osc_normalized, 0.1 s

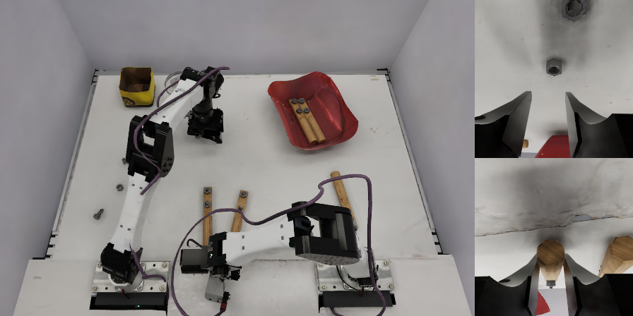R 93 29 21, 28 -6 -96, 22 98 0, 27. L 441 76 52, -2 -2 -100, 100 -9 -2, 42. Camera -164 18 978, 49 0 -87, -1 -100 0

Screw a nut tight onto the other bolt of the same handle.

[0.000, 0.000, 0.000, 0.000, 0.000, 0.000, 1.00, 0.004, -0.002, -0.002, 0.002, -0.002, 0.006, 0.07]
